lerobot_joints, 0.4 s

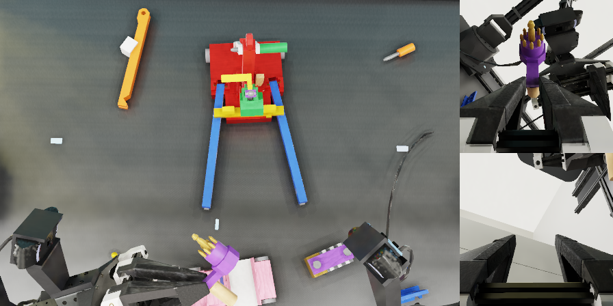R joints 42 -3 39 36 -39 39, -222 -30 266, -25 97 -3, 37 7 -93, 38. L joints -40 13 39 -57 -80 -25, -132 31 240, 29 -94 18, -56 -2 83, 11. Camera -149 -10 780, 27 2 -96, 3 -100 -1
{"right_j1.pos": 42.4, "right_j2.pos": -2.8, "right_j3.pos": 38.7, "right_j4.pos": 36.3, "right_j5.pos": -39.4, "right_j6.pos": 38.9, "right_grip.pos": 68, "left_j1.pos": -39.7, "left_j2.pos": 13.2, "left_j3.pos": 39.4, "left_j4.pos": -57.2, "left_j5.pos": -80.0, "left_j6.pos": -24.8, "left_grip.pos": 20}

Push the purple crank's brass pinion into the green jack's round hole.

{"right_j1.pos": 46.3, "right_j2.pos": 0.8, "right_j3.pos": 45.7, "right_j4.pos": 47.0, "right_j5.pos": -65.3, "right_j6.pos": 35.8, "right_grip.pos": 69, "left_j1.pos": -39.7, "left_j2.pos": 13.2, "left_j3.pos": 39.4, "left_j4.pos": -57.2, "left_j5.pos": -80.0, "left_j6.pos": -24.8, "left_grip.pos": 0}
